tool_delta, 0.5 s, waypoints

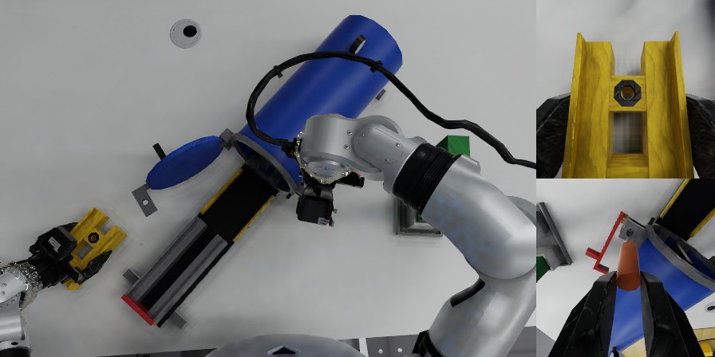R 66 652 157, 0 100 5, -98 -1 19, 17. L -289 805 82, 48 70 53, 75 -1 -66, 64. Camera 839, 0 97 23, 100 0 0

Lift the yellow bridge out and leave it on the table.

R500500500500500500485 L495497498502499499486
